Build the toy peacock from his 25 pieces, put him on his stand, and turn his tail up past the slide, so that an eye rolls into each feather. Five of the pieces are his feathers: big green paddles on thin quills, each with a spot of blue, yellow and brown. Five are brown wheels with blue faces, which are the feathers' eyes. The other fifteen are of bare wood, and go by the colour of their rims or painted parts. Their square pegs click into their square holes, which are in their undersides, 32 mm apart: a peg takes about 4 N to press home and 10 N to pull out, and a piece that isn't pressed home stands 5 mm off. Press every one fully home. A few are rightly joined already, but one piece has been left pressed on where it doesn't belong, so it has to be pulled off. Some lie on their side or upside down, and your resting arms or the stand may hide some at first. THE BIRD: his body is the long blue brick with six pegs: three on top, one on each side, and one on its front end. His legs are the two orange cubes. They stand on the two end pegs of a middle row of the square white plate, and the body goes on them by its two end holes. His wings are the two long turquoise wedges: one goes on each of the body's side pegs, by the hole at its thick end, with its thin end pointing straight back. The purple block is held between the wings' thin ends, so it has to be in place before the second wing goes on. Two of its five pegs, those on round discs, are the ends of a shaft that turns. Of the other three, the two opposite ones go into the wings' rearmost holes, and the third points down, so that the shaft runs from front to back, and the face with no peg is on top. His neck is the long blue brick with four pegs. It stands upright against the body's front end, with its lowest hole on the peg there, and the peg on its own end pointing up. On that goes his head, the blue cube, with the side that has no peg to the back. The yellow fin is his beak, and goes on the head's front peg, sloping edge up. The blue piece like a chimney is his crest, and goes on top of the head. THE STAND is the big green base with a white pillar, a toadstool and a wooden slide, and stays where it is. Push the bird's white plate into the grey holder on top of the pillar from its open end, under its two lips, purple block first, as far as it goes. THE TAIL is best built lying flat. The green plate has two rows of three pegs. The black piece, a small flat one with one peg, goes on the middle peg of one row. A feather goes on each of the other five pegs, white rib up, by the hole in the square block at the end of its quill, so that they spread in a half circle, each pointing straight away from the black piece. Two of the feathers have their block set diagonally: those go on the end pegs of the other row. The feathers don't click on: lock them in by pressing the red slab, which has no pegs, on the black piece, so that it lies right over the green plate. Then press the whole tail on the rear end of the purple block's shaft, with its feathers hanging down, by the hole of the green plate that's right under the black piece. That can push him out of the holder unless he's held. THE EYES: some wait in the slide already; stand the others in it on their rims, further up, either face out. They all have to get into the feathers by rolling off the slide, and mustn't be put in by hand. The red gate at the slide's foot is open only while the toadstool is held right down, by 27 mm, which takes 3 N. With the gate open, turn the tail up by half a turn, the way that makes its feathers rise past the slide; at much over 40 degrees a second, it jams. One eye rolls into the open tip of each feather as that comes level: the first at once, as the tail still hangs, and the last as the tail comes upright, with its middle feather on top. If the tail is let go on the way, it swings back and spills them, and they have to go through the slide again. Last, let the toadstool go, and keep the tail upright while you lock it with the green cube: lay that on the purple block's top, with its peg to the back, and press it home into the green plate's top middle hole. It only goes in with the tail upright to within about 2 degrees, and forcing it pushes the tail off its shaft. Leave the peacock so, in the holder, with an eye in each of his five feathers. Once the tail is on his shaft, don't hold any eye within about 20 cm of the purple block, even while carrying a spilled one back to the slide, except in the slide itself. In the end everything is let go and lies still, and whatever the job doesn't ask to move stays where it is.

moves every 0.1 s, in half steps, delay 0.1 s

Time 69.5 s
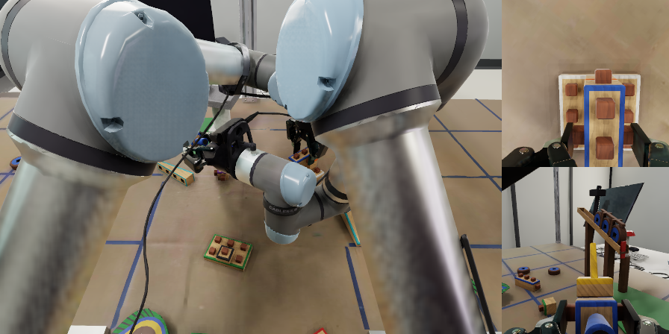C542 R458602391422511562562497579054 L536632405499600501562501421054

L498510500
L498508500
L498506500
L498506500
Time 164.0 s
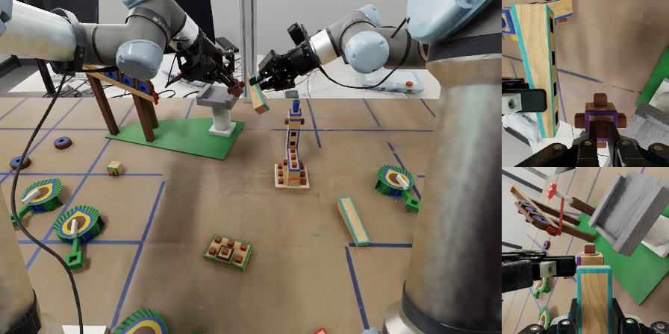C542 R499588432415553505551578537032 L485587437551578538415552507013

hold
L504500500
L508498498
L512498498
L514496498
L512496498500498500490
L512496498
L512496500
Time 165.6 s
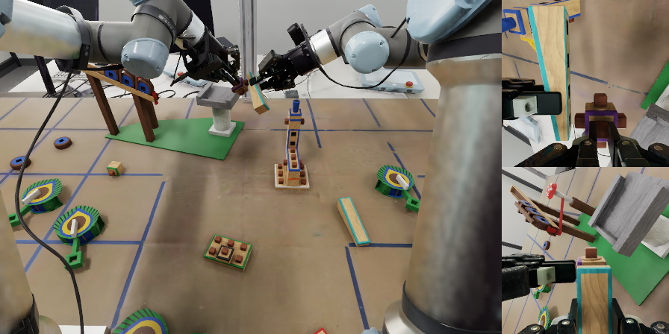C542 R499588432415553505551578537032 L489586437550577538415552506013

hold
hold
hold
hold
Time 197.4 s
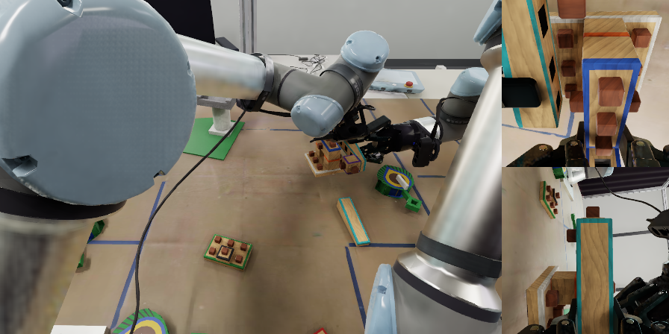C542 R559611394402510483489401507032 L547613408501589546402509483032

L510498502
L508498502
L506498502
L504498502
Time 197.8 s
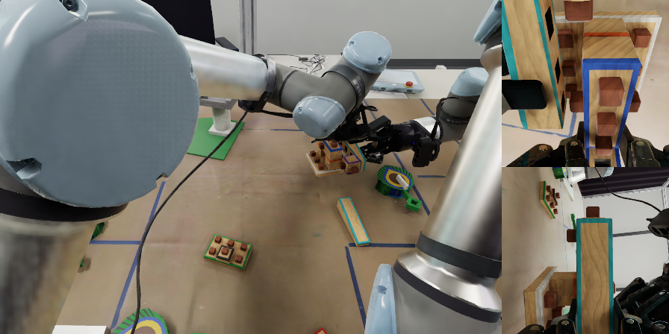C542 R559611394402510483489401507032 L548613408501588547402510484032

hold
hold
hold
hold
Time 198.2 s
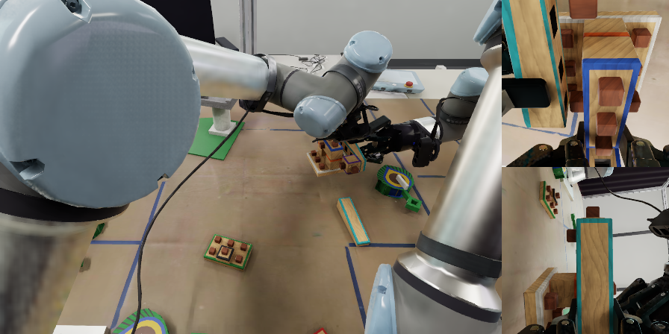C542 R559611394402510483489401507032 L549613408501588547402510484032

L502500500
L504500500
L506500500
L504500500
L504500500
L506500500
L506500500
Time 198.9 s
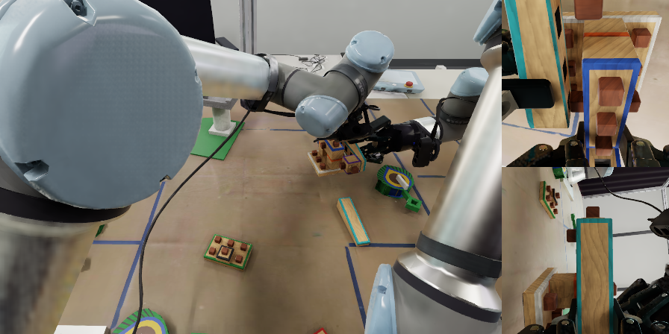C542 R559611394402510483489401507032 L550613408501588547402510484032

L506500500
L504500500
hold
hold
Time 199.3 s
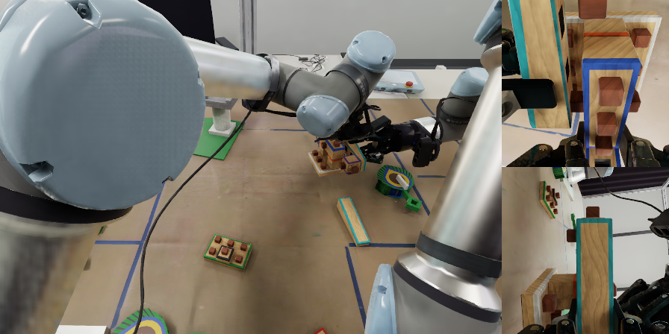C542 R559611394402510483489401507032 L550613408501588547402509484032

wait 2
L504498500
L506498500
L508498500
L510498502
L510498502
L510500502
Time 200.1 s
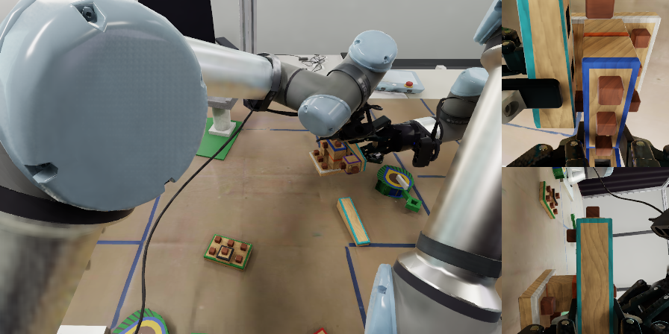C542 R559611394402510483489401507032 L551613409501588547402509484032

L508500502
L510498500
L510498500
L510498500
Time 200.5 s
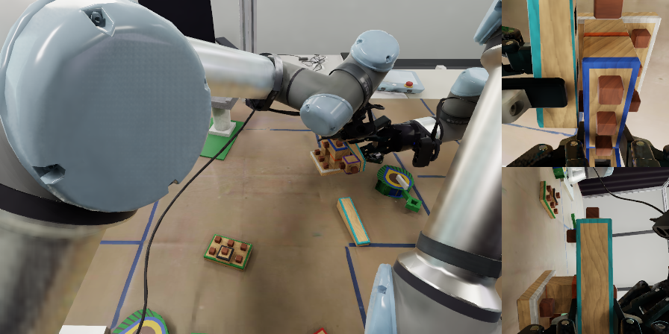C542 R559611394402510483489401507032 L552613409501588547402509484032

L510498500
L510498500
L510498500
L510498500
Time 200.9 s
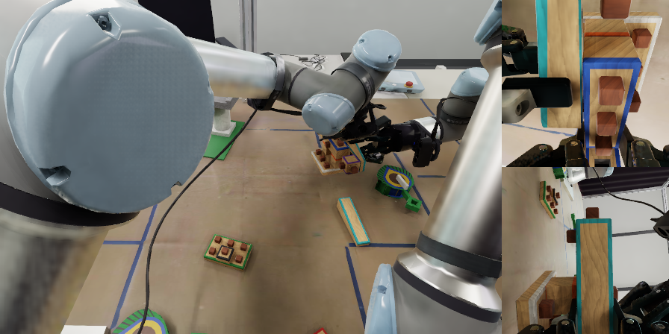C542 R559611394402510483489401507032 L553613409501588547402509484032

L510500500
L510500500
L508500498
L508500498
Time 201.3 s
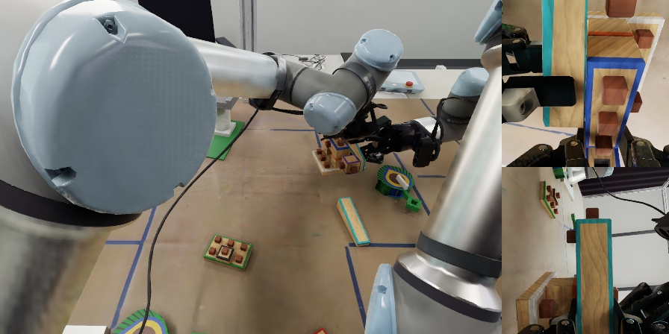C542 R559611394402510483489401507032 L553613409500588547402509484032

L506500496
L506500496
L506500496
L506500496
L506500496
L506500496
L506500496
L506500496
L506500496
L506500496
L504500496
L502500496
L500500496
L498500496
L496500494
L496500494
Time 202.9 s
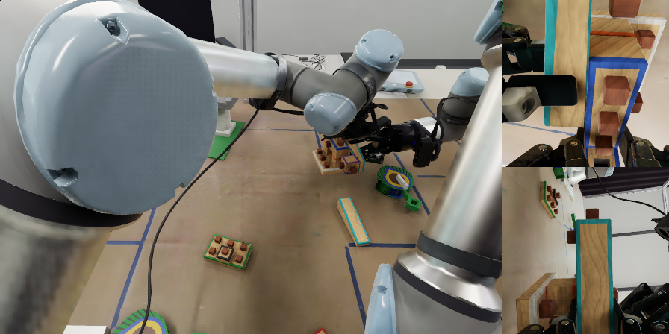C542 R559611393402510483489401507032 L553613409501588547402510484032

L496500496
L496500496
L498500496
hold
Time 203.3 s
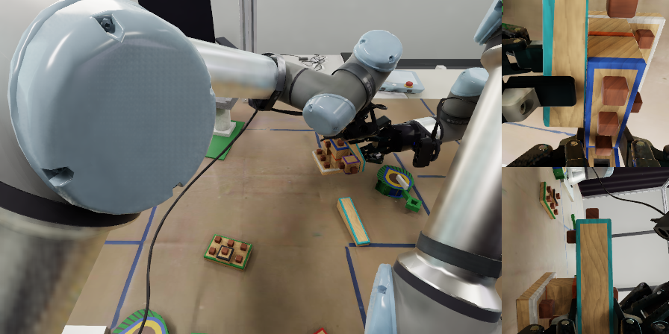C542 R559611393402510482489401507032 L553613409501588547402510484032

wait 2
L498500498498500502514
L498500498498500502514
L498500498498500502514
L498500498500500500514
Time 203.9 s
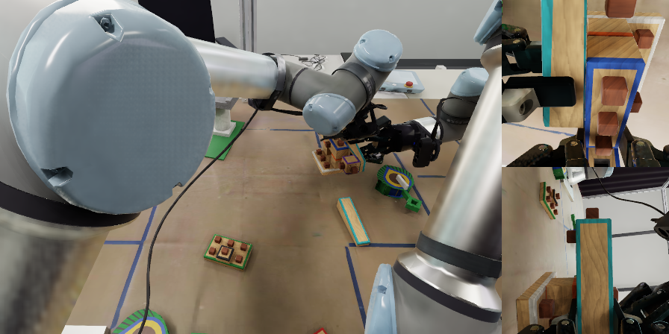C542 R559611393402510482489401508032 L553612409500588547402509484032

L500500498500500500514
hold
hold
hold
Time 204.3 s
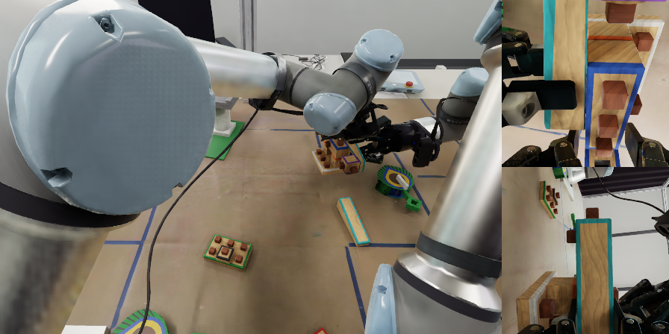C542 R559611394402510483489401507032 L553612409500588547402509484046

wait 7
L500492498
L500486494
L500480490
L500476486
L500474484
L500474482
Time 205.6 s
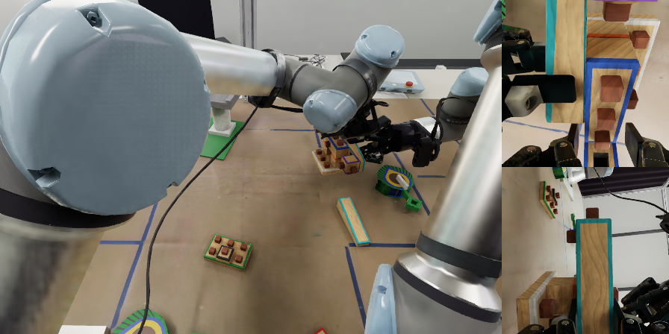C542 R559611394402510483489401507032 L553609408501588547402509484046

L500480486
L500486488
L500494492
L500498494
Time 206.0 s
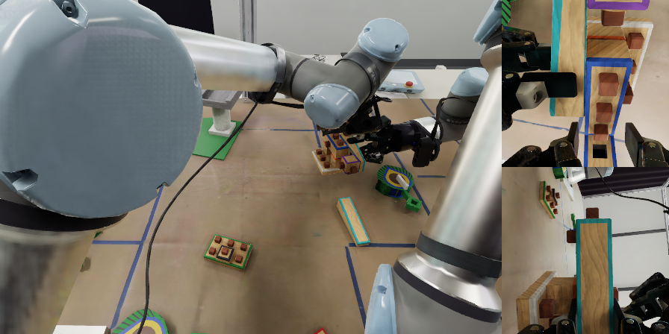C542 R559611394402510483489401507032 L553607406501588547402509484046

hold
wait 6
R498508520500504500490
R495524560500512500490
R491534580500516500490
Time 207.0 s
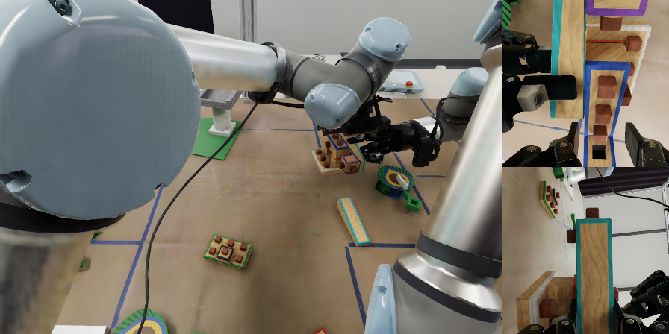C542 R559611395402510484489401507032 L553607406500588547402509484046

R491532570500514500490
R495524550500510500490
R496514528
R498508514
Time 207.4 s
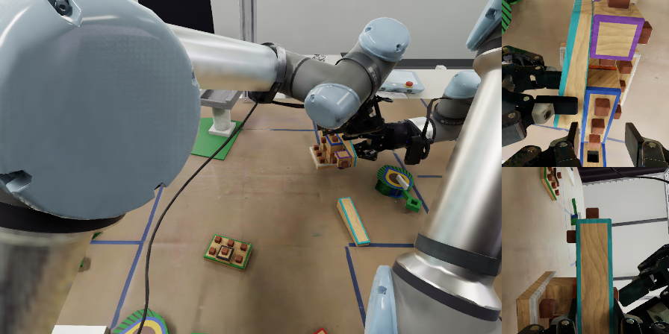C542 R558615403401510489489401508032 L553607406500588547402509484046

R498504508
R498502504
hold
hold
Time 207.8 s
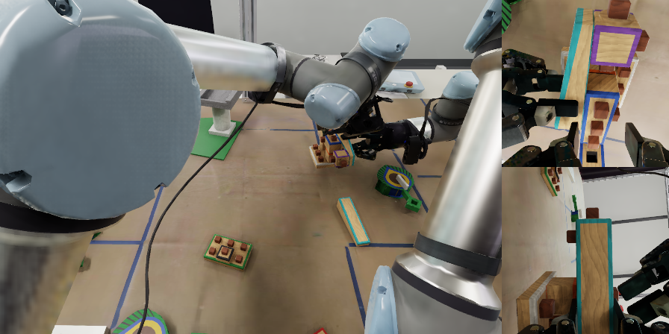C542 R558615404401510490489401508032 L553607406500588547402509484046

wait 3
L500488468490508500500
L495460390470524498500
L484432308450538497500
L478424282446542497500
L480438320456532496500
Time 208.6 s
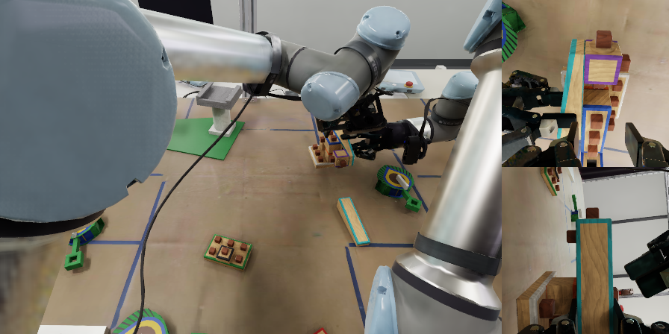C542 R558615404401510490489401508032 L552602392505594535401508493046

L485458376470522498500
L491476430484512498500
L496488464492506500500
L498494482
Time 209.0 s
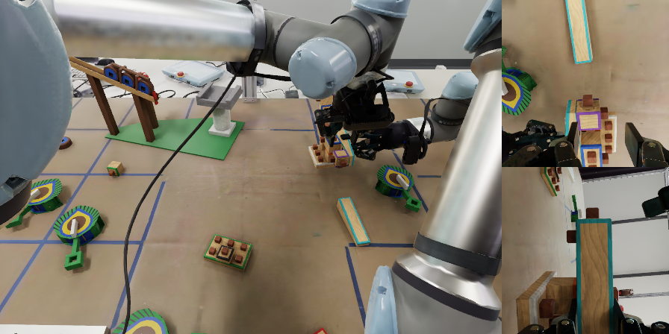C542 R558615404401510490489401508032 L550597378509597523400509500046

L498498490
L500498494
hold
hold
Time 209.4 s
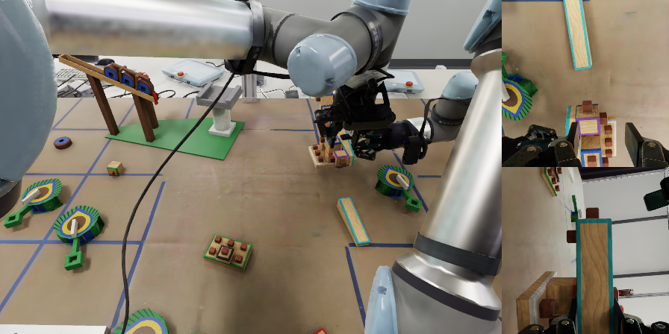C542 R558615404401510490489401508032 L550597377509597522400509501046

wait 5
L516548492492494500500
L548654461472482506500
L573760427456470512500
L565738429460472512500
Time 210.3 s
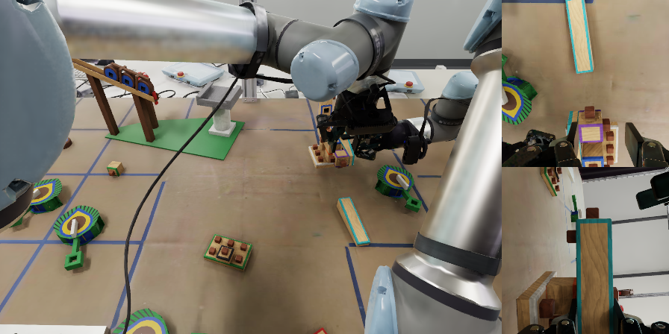C542 R558615404401510490489401508032 L553606375507598517400508496046

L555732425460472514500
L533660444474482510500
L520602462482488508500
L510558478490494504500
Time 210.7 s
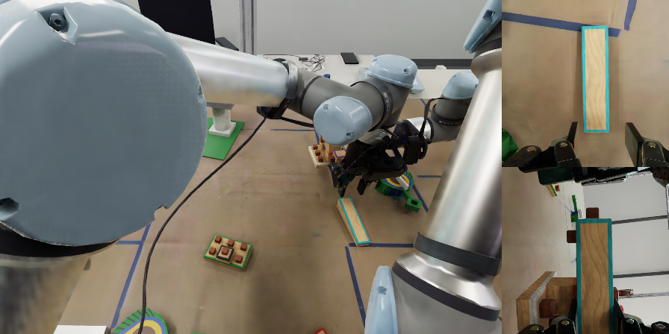C542 R558615404401510490489401508032 L560632367501600502401501485046

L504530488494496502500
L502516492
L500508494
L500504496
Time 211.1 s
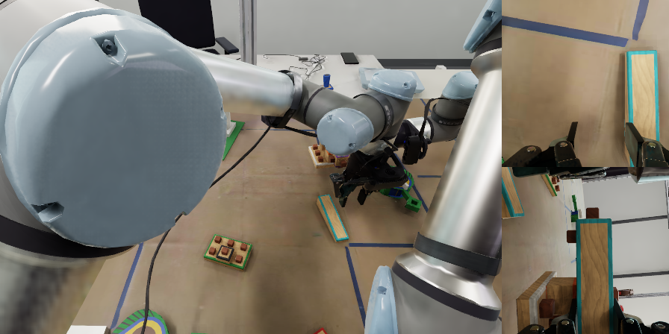C542 R558615404401510490489401508032 L560635366500600500401500484046

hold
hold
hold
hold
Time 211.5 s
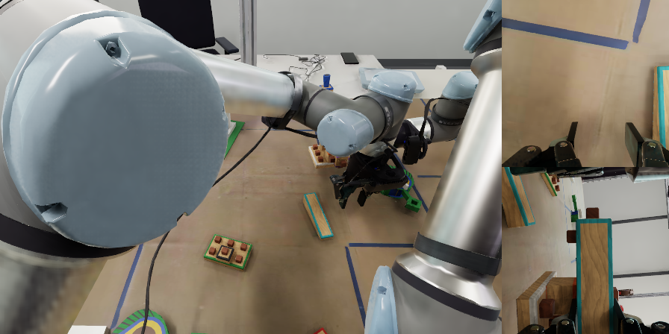C542 R558615404401510490489401508032 L560636365500600500401500483046

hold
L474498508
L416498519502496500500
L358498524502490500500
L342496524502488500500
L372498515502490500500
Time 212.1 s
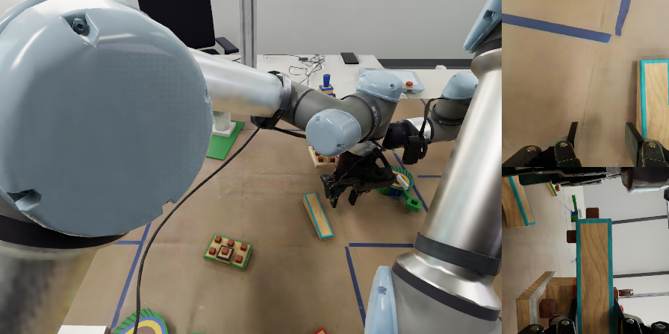C542 R558615404401510490489401508032 L550636367500600500402500481046

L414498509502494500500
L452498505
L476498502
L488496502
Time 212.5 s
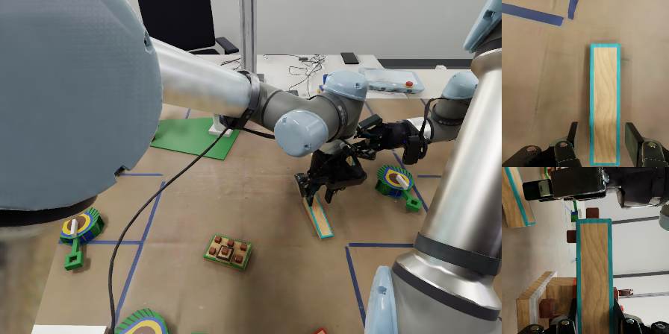C542 R558615404401510490489401508032 L539636368500600500402500479046

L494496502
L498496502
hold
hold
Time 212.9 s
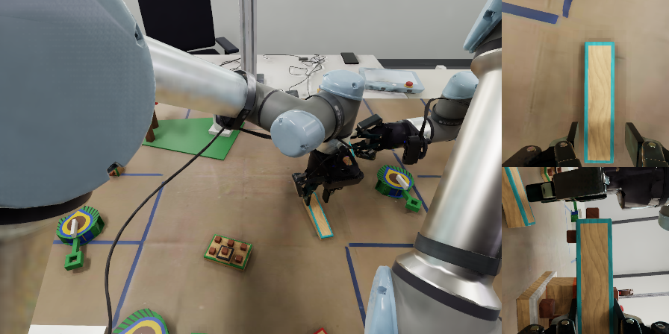C542 R558615404401510490489401508032 L539635368500600501402500479046

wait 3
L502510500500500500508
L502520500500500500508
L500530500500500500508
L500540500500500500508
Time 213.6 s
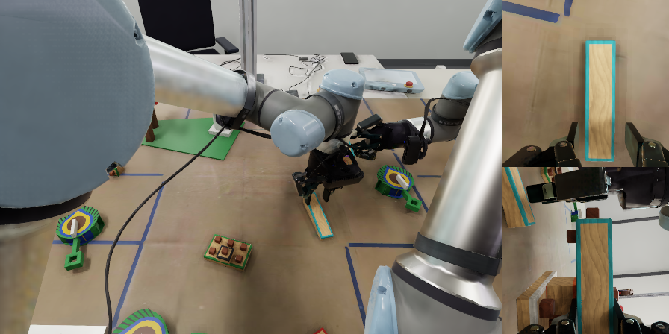C542 R558615404401510490489401508032 L539636369500600501402500479049

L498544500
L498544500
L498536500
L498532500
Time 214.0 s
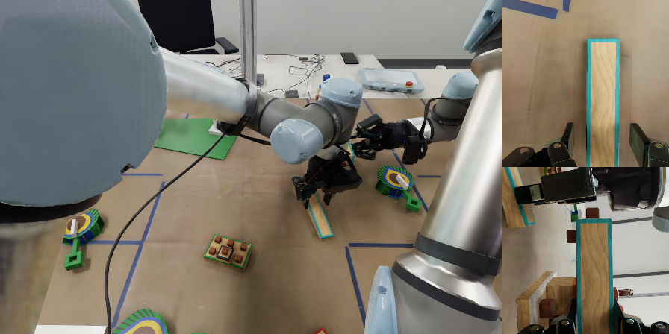C542 R558615404401510490489401508032 L539640369500600501402501479054

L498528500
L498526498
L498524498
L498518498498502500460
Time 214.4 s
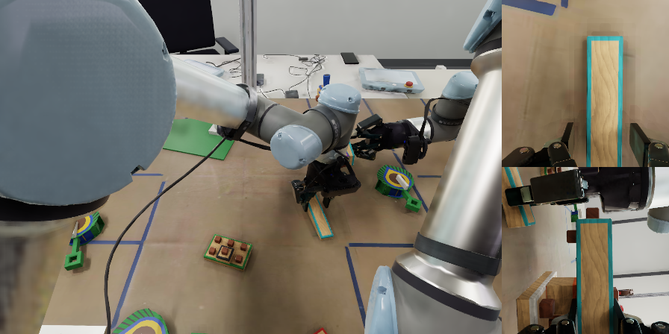C542 R558615404401510490489401508032 L539643369500600501402501479054

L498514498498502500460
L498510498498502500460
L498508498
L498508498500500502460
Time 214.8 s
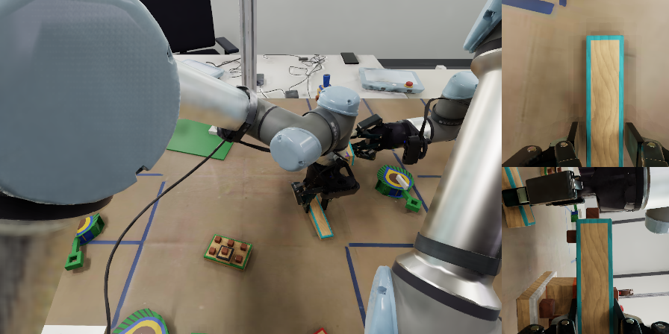C542 R558615404401510490489401508032 L539644369500600501402501479032

L498506498500500502468
L498506498500500502468
L496506498500500502468
L496506498
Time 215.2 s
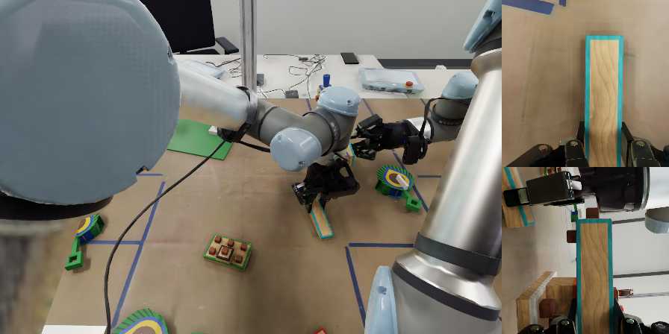C542 R558615404401510490489401508032 L539644369500600501402500480032

L496506498
L496506498
L498506498
L498498498
L498488498
L496478498
L498470498
L500462500
L502456502
L500464502
